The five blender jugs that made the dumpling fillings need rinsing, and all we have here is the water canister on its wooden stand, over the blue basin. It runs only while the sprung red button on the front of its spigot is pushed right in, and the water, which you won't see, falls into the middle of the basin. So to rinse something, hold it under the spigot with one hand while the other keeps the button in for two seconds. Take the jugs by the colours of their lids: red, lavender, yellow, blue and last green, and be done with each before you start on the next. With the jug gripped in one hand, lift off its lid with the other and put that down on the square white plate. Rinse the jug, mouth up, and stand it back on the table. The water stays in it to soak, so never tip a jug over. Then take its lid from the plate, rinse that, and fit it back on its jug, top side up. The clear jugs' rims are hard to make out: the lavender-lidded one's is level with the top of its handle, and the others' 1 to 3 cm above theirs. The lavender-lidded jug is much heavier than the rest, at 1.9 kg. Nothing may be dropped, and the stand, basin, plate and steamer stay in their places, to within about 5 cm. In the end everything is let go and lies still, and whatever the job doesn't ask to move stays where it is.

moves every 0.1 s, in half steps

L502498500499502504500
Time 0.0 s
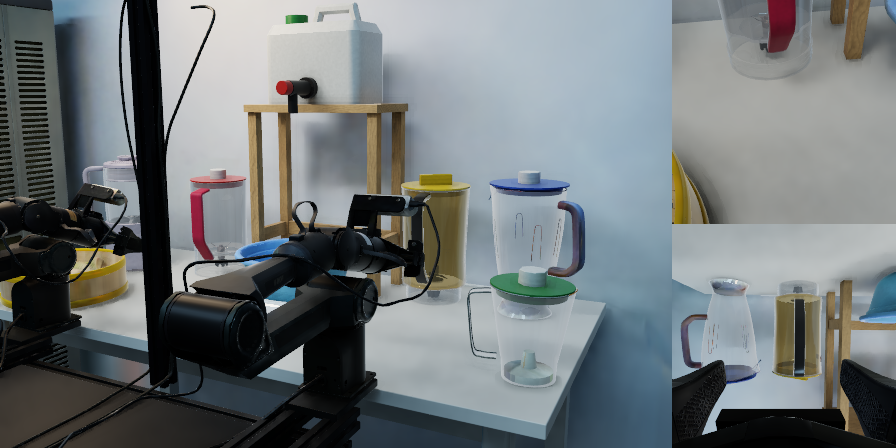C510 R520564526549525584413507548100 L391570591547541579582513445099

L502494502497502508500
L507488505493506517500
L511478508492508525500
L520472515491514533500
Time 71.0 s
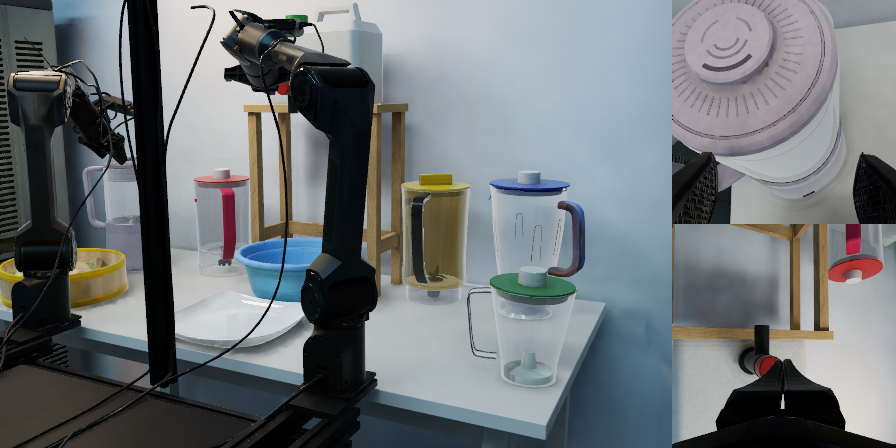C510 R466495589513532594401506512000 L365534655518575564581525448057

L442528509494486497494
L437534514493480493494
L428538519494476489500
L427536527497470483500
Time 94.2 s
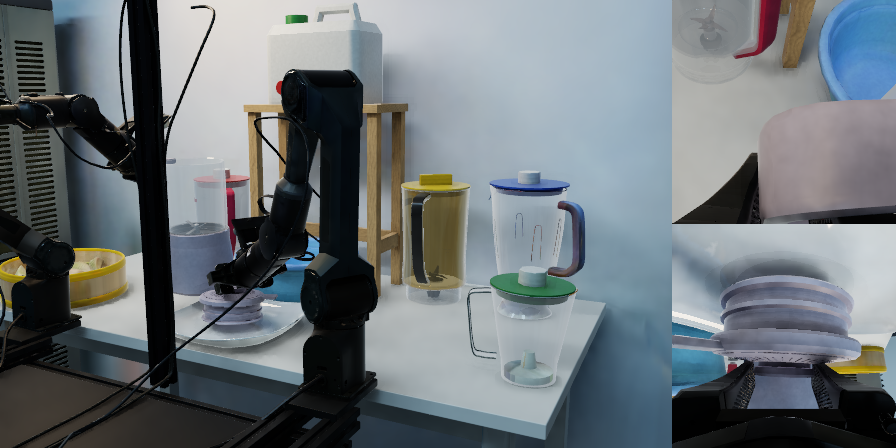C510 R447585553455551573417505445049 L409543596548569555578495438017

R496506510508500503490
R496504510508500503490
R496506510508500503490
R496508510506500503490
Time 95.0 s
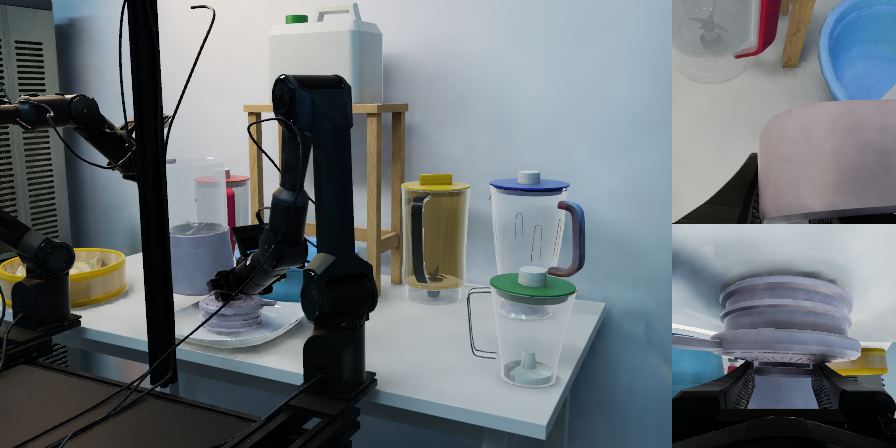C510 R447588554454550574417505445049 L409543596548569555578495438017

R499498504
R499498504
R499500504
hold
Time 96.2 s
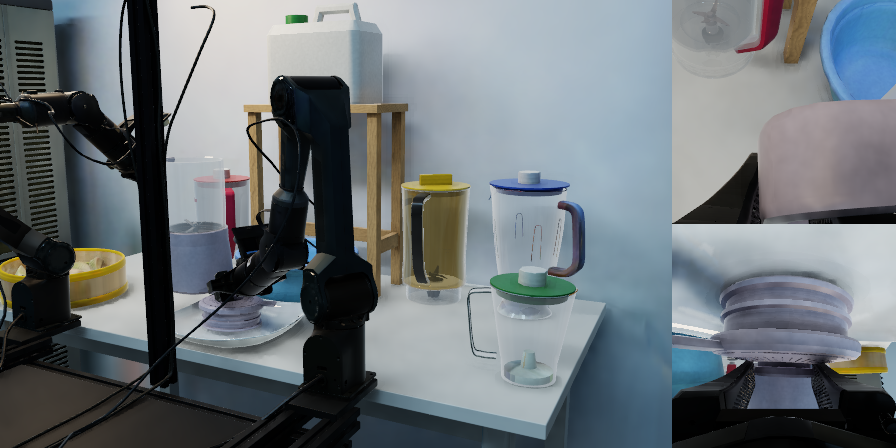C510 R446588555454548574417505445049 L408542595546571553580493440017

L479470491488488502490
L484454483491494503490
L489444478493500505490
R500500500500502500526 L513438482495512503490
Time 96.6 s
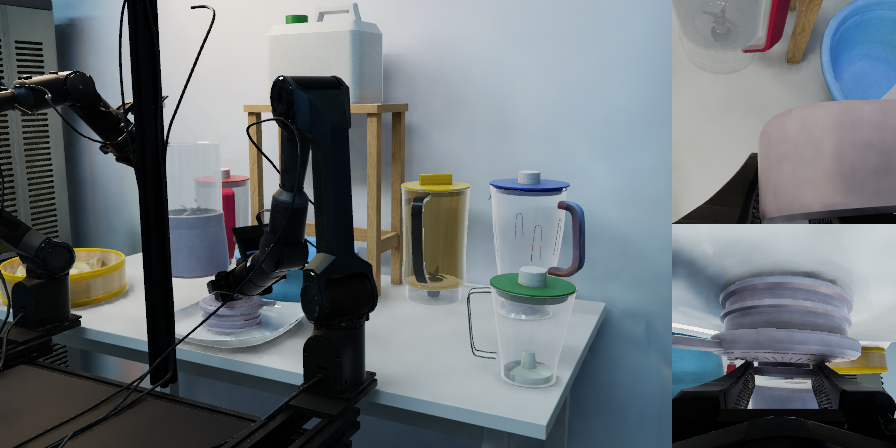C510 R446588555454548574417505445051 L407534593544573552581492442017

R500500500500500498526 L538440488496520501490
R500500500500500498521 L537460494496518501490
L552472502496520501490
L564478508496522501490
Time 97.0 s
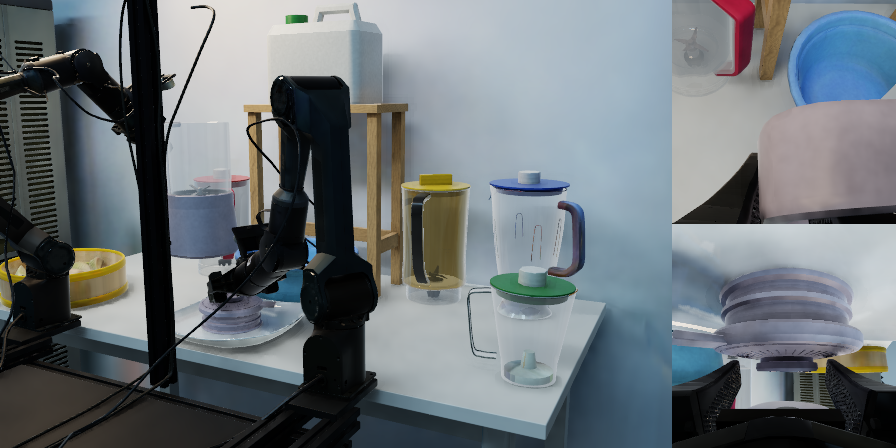C510 R447588555454548575417506445074 L414525594550572548575491434017

L554488506497520504490
R503494496 L559492511498520502490
R503486492 L566490516498518502490
R503484492 L559490513498516500490
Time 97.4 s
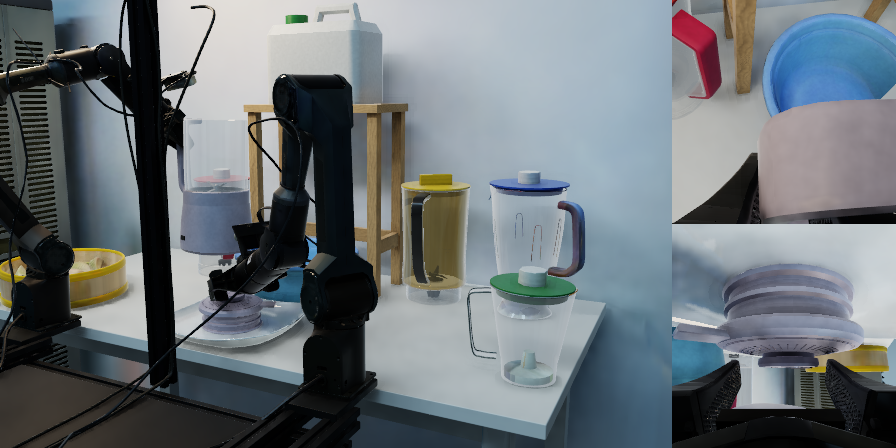C510 R447586555454548575417506445074 L424524598553574542568492427017

R506474489498500500493 L562492520498512498490
R508464485498500500493 L565492524498510498490
R508470485 L554494519498508498490
R511456498504506503486 L550498520
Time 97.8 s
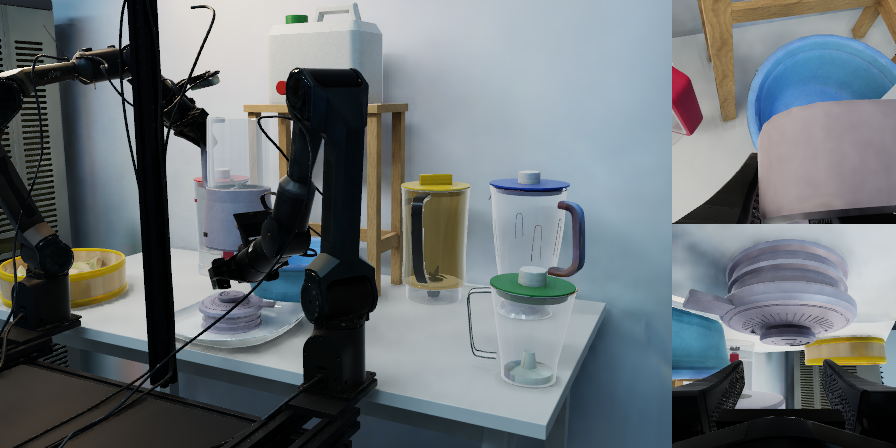C510 R448581554454547575416506445064 L435524605555574540565492425017

R511438510510510504486 L547500522498502500490
R509428518513512506493 L545500521
R508422528517514507485 L541498521498498502490
R507418535519518509486 L535494524498494500490
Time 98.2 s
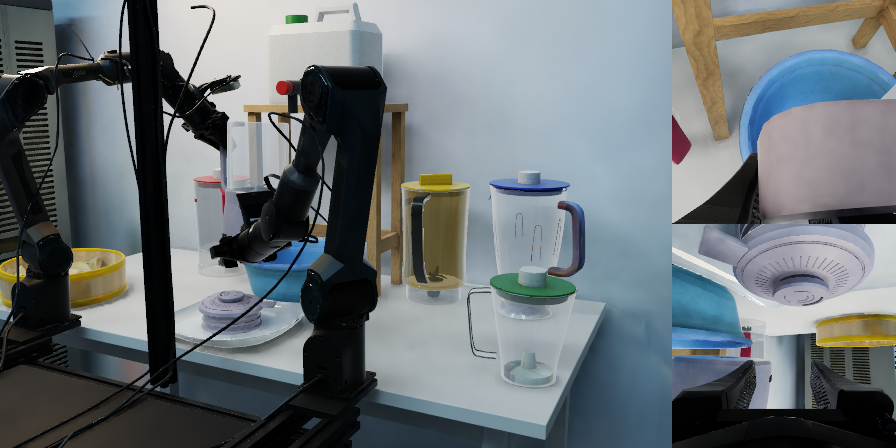C510 R450570557459540582412507452044 L444526610553575539566492425017

R506414539521520509493 L532490525498492500490
R503436531515514506500 L520488515
R506434529515514506486 L514484512501494496490
R505426531519516507486 L513482510503494496490
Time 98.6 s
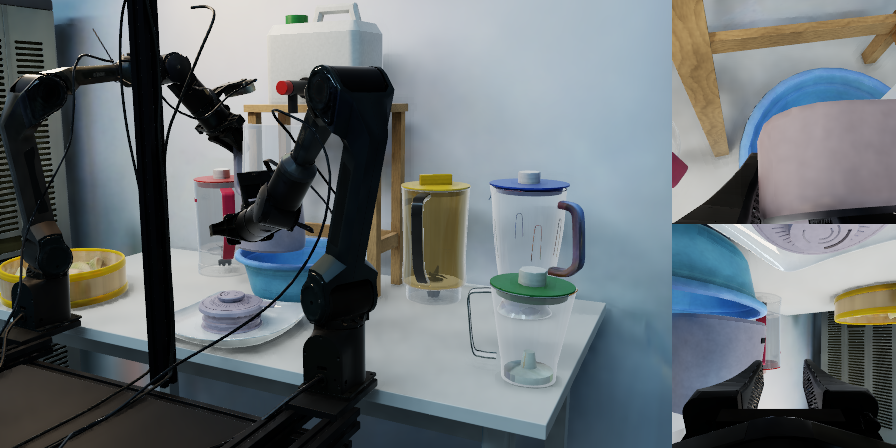C510 R450559563465531588408508461031 L449528616551576541569492428017

R506412537523518510493 L514480512503494496490
R508428530519516507500 L509478507503496496490
R509424530519516507486 L505474505503494494490
R509416530519518507486 L503470505505494495490
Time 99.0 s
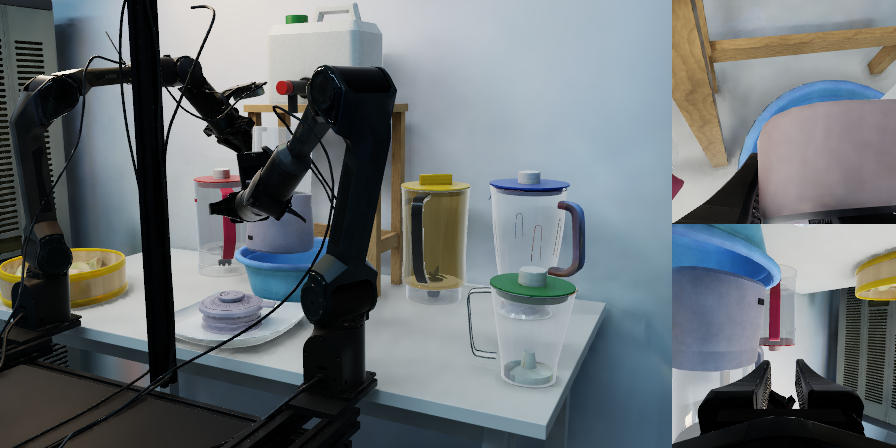C510 R452549569473522594405508471018 L453530619550576542571491430017

R511404534521522507492 L503468505505494495490
R510422526517518507500 L500468502505496495490
R515424523515518504486 L496466499505496493490
R515420523515520504487 L492464497505498493490
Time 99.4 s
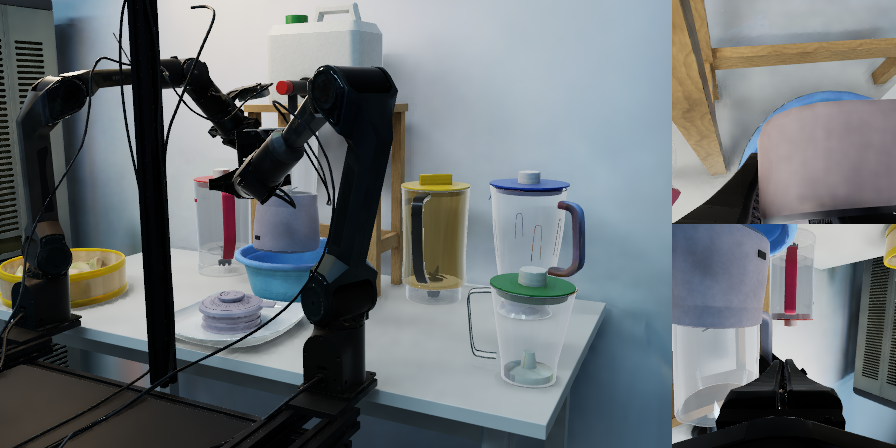C510 R453537574483513598402508482001 L455530622549576543573491432017

R516408527515524504500 L492464497507498495490
R513424520514518504500 L491462494507498495490
R515428519512520504500 L489462492507498495490
R515426519510520502500 L487462490507500495490
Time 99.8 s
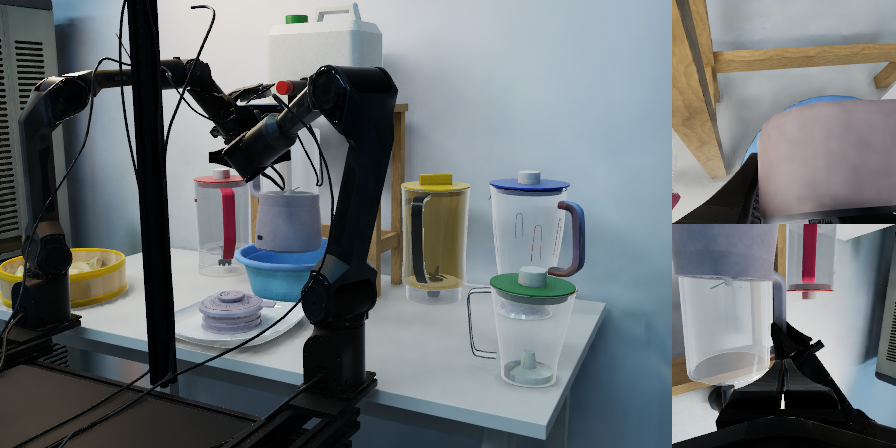C510 R456524578494506600400506493000 L455530623549576544574491433017

R517416523510524502500 L488462488505500495490
R513438518506518499500 L488462488505500495490
R514438516504518499500 L486462488507500495490
R514434516504520501500 L486466488505500495490
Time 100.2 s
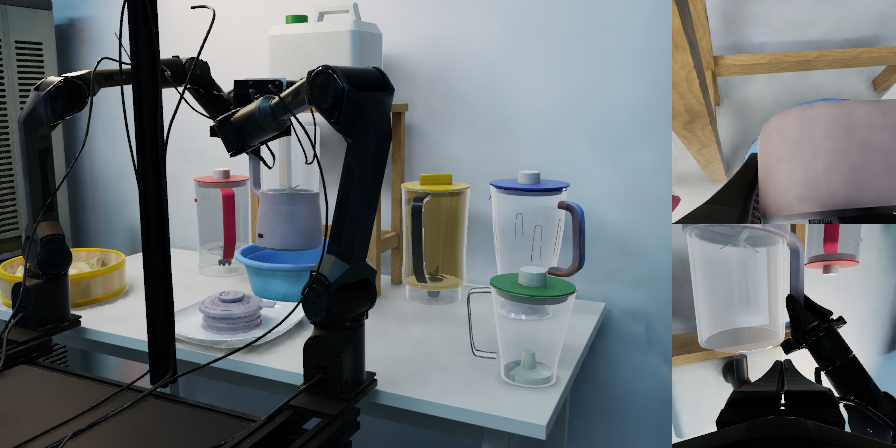C510 R459512582505501600400505505000 L455528622549575545574491433017

R517420519506524501500 L487474490
R514438514504518499500 L493484495
R516440515502518498500 L496496497
R520436517500518498500
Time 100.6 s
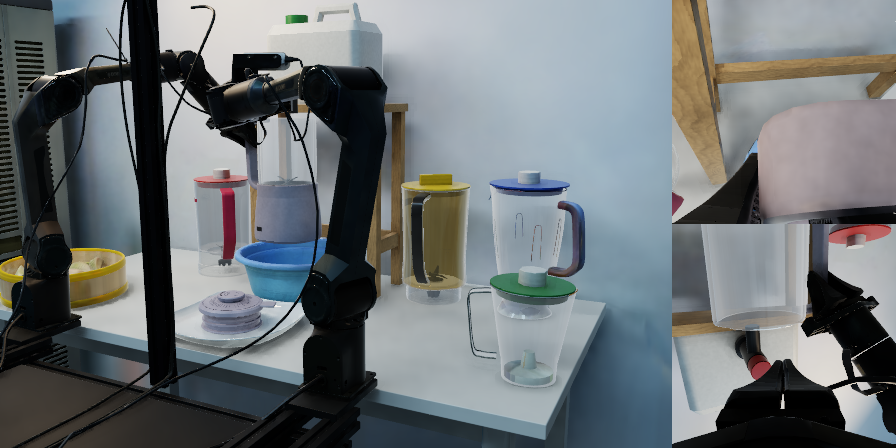C510 R462500584517499599401504517000 L454525621551573546574491433017

R521430520502518498500 L500504502
R526448530502514498500 L502504502
R528472543500508498500
R529490549
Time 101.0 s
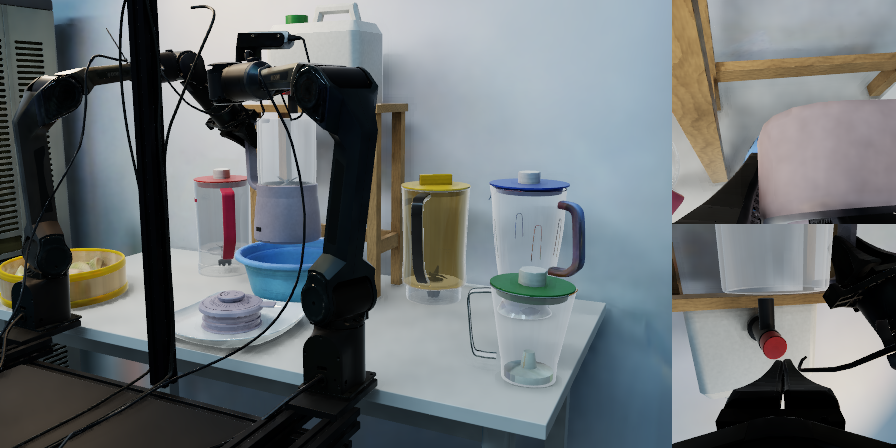C510 R467492589526498597403504526000 L454525621551573546574491433017

R523498548
R509498536
R503498533
R502496529
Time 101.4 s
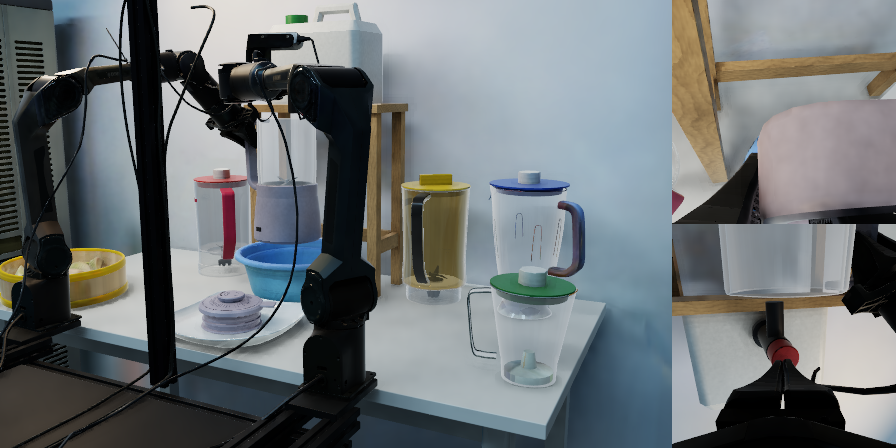C510 R471492595526499596404504526000 L454525621551573546574491433017

R504496529
R504496525
R499496520
R499498520
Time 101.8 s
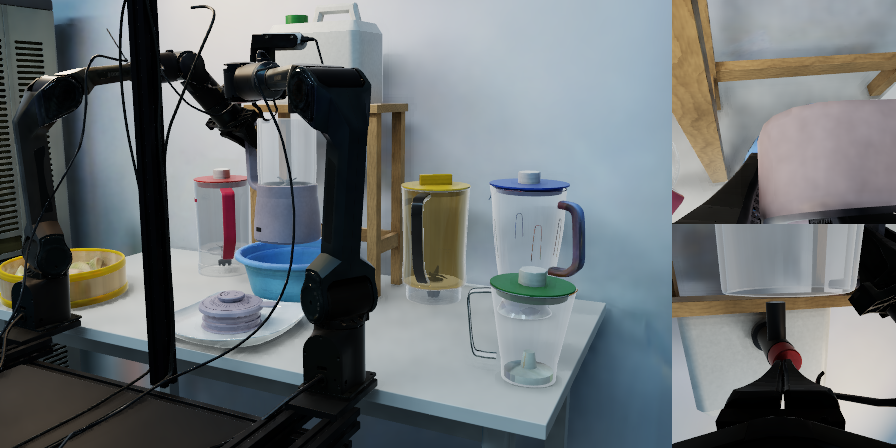C510 R472492597526499597403503526000 L454525621551573546574491433017

R503498523
R506498523
R504500523
R501500518
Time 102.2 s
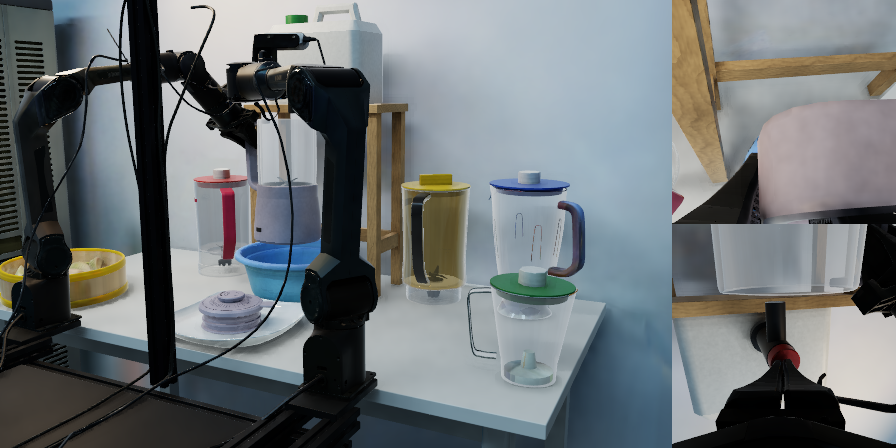C510 R472492599525499597403503525000 L454526621551573546574491433017

R502500514
R504500515
R504500515
R504500515
R504500515
R504500515
R506500515
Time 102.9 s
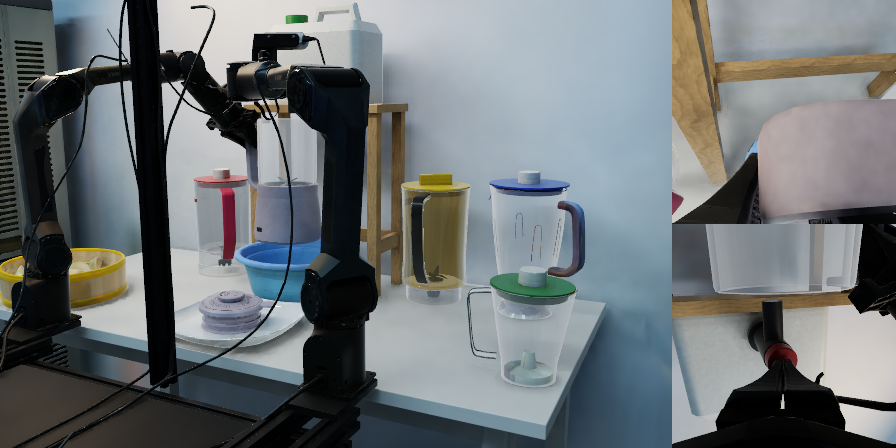C510 R471492599524499597403503524000 L454525621551573546574491433017

R506502513
R508502511
R508502511
R508504511
R508502511
R508502511
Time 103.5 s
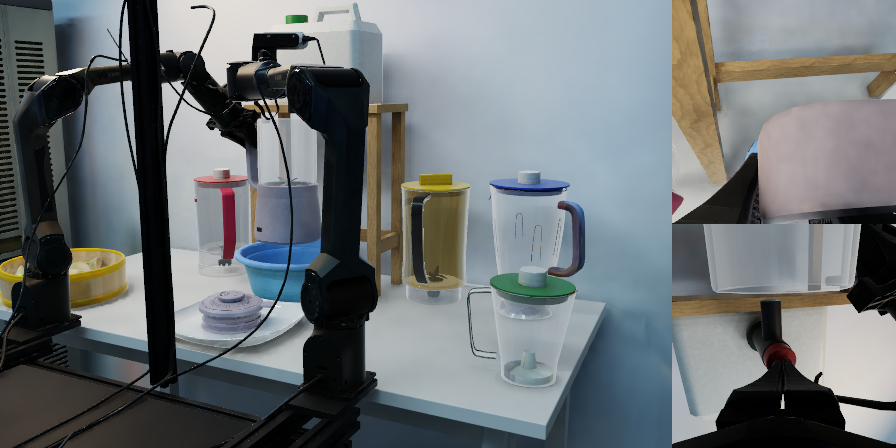C510 R471491599523499597403503523000 L454525621551573546574491433017

R508502511
R508502511
R508504511
R508502511
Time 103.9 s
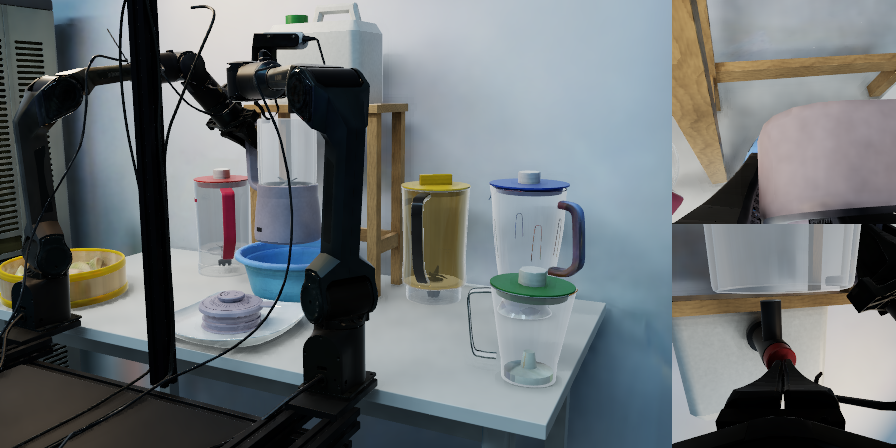C510 R471491599523499597403503523000 L454525621551573546574491433017

R508502511
R508502511
R508504511
R508504511
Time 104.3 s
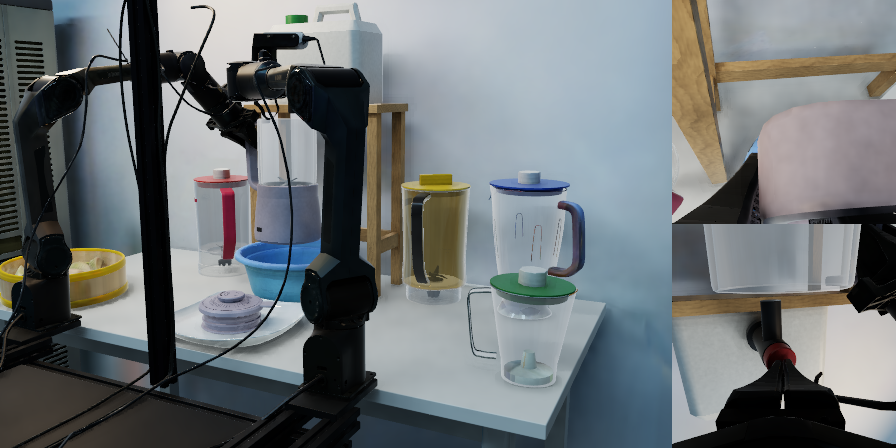C510 R471491599523499597403503523000 L454525621551573546574491433017

R508502511
R508502511
R508504511
R508502511
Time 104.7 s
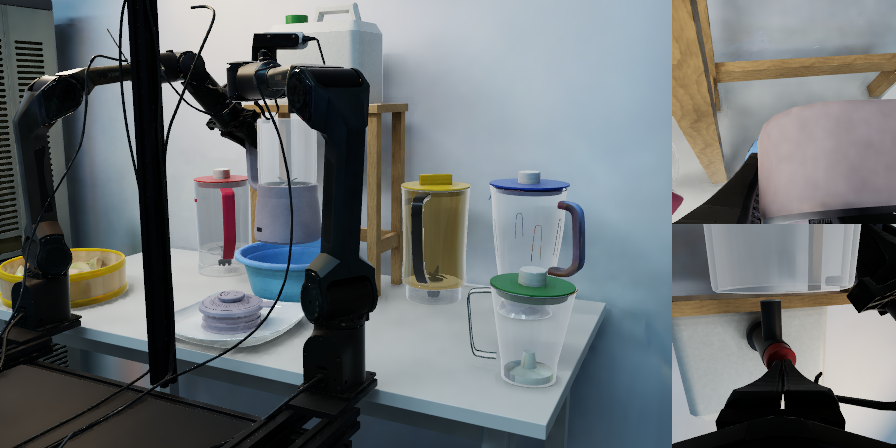C510 R471491599523499597403503523000 L454525621551573546574491433017

R508502511
R508504511
R508504511
R508502511
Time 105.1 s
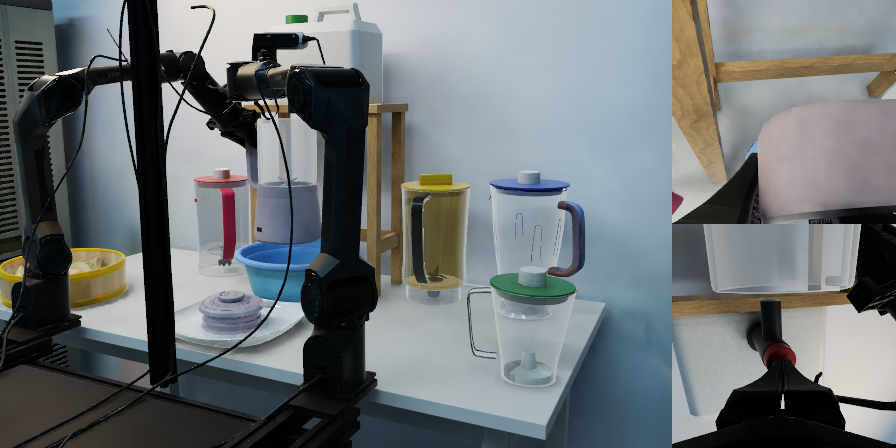C510 R471491599523499597403503523000 L454525621551573546574491433017

R508502511
R508504511
R508502511
R503504505
R500504498 L498500500
R492506485
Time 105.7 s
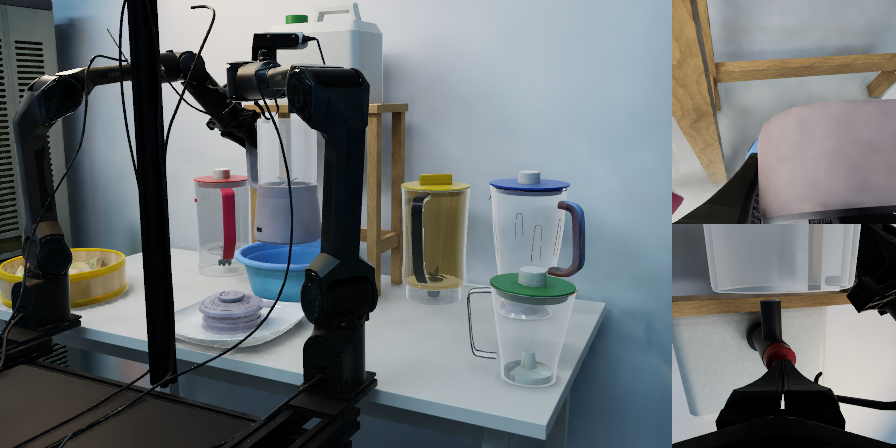C510 R471492599523499597403503523000 L454526621551573546574491433017

R484508473
R478510462 L499500496500502500490
R481506456 L495498493500504500490
R484498459 L490498486502508500490
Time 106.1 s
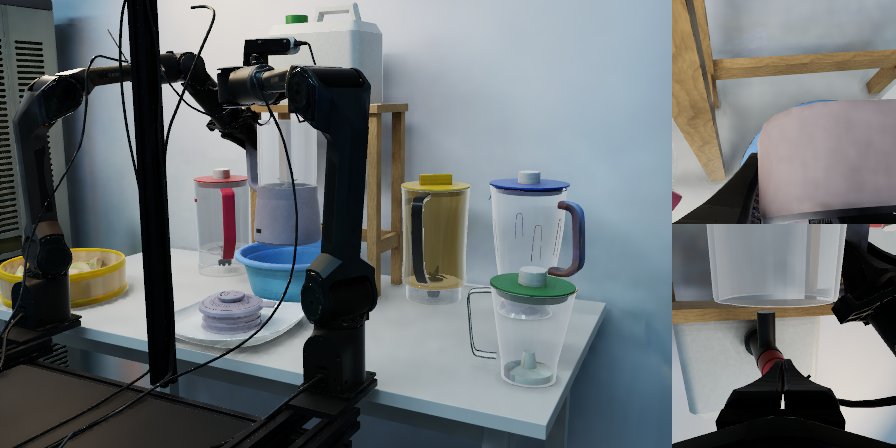C510 R468495595524501597403506524000 L454526621551574545573491432017

R486490463 L483496481502512500490
R492488474 L469494477504514501490
R497488483 L459490475506516503490
R500488488 L441490479506514503490
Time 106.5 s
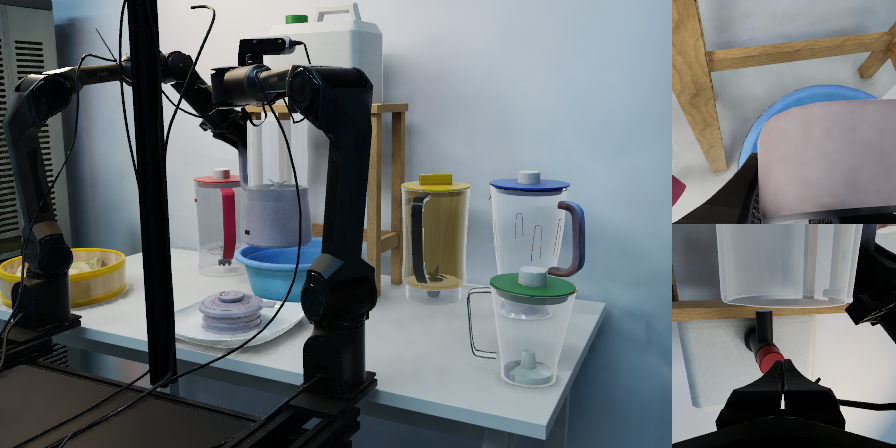C510 R467495592524500597403506524000 L450526618554573542568492427017

R500488490 L424490482506510503490
R499490492 L413494484502502502490
R501494496 L409496486498494502490
L431504487496494501490
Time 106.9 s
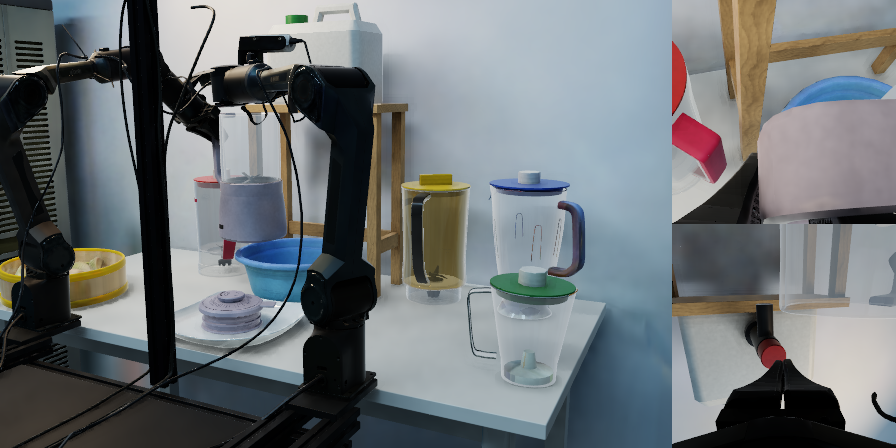C510 R467493591524499597403505524000 L438522617555570545568495426017

L433508487492490501490
L429512487490484500490
L443514487488486500490
L437516490488482502490
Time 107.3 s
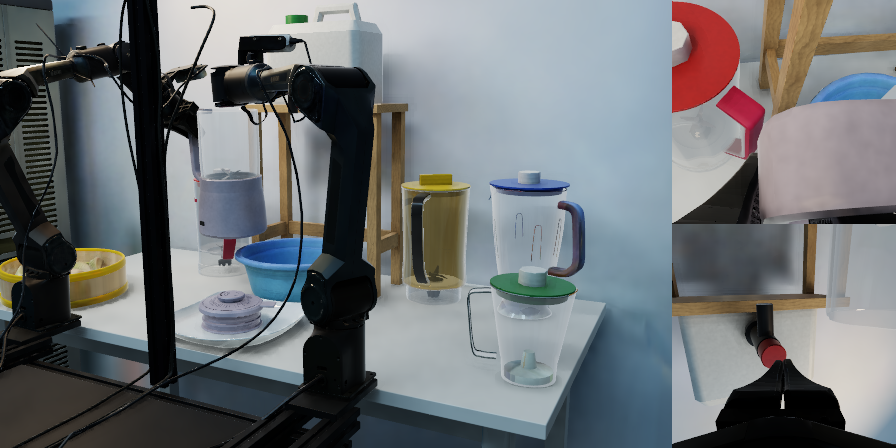C510 R467493591524499597403505524000 L424519616551569551574495433017

L430518497488476502490
L450522498488482502490
L447522502488478502490
L443524505488476502490
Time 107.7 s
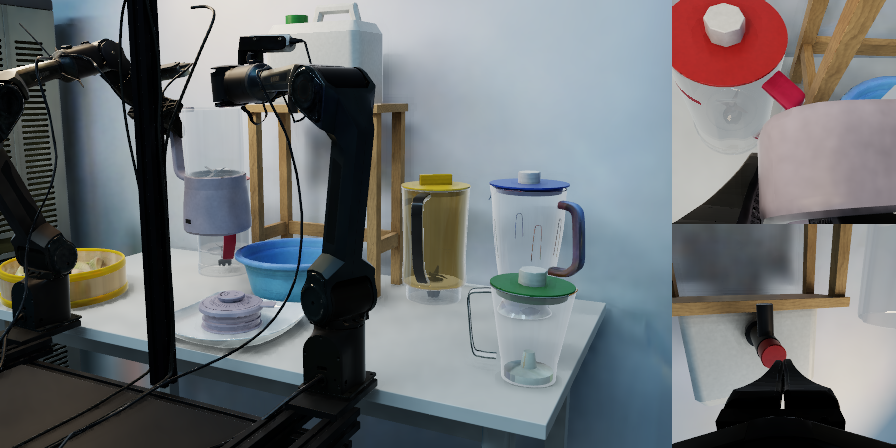C510 R467493591524499597403505524000 L414519616545569557582494443017

L436526510486470500490
L431524513488468502490
L432524518489466502490
L434524522489466502490
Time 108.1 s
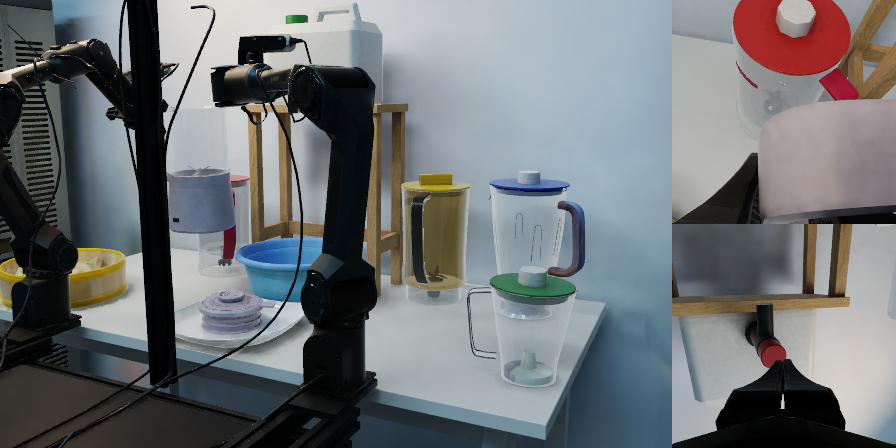C510 R467493591524499597403505524000 L402519618534569563591493459017

L433526526490466500490
L435524528490466500490
L434524532490466500490
L434522536492464501490
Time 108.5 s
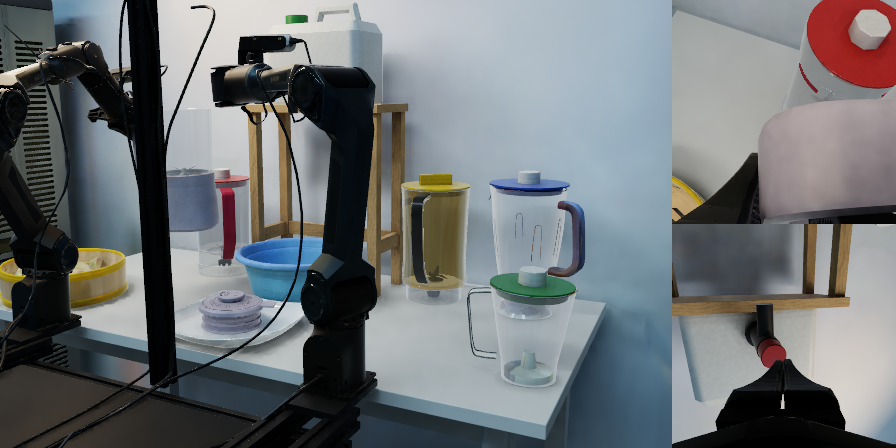C510 R467493591524499597403505524000 L391520621522570568597492477017

L431524542492464499490
L430526548492464499490
L428528558494466501490
L427530565494466501490
